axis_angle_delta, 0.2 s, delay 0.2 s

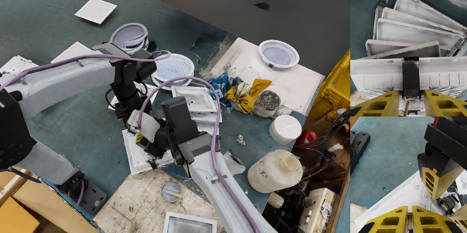R 215 205 128, -21 76 -62, 96 26 0, 4. L 253 235 107, -12 -31 -94, 77 -63 11, 24. Camera 95 1 689, 37 26 -89, 57 -82 0

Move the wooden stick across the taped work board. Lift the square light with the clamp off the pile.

right position: 0.1 0.7 2.9; rotation: -0.84 -0.28 -0.46 3.3; gripper: 0.0
left position: 0.2 0.4 -0.6; rotation: -0.13 0.66 -0.74 1.0; gripper: 0.0
